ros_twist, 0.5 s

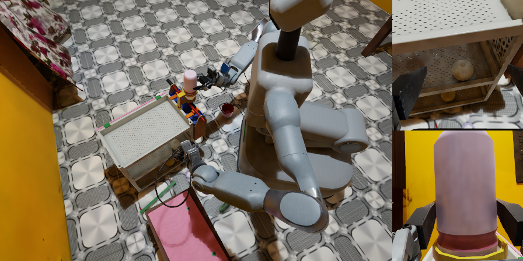R 365 -11 546, 63 67 39, 73 -68 0, 63. L 365 250 398, 50 -67 -56, -80 -60 0, 87. Camera 208 707 1366, 9 -49 -87, -98 -18 0

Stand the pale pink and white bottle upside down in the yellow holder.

right_twist: {linear: {x: 0.001, y: -0.001, z: -0.002}, angular: {x: 0.00, y: 0.00, z: 0.00}}
right_gripper: {position: 0.029}
left_twist: {linear: {x: 0.000, y: 0.000, z: 0.000}, angular: {x: 0.00, y: 0.00, z: 0.00}}
left_gripper: {position: 0.088}
